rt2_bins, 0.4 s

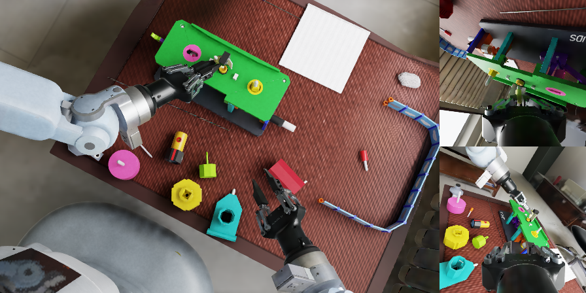R 374 -204 177, 57 68 -47, 80 -32 51, 32. L 552 -14 139, 82 -44 -36, 30 87 -39, 12. Camera 266 -169 1118, 13 7 -99, 45 -89 0

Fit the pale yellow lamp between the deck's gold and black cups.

0 128 128 128 128 128 128 177 127 126 118 144 129 128 255
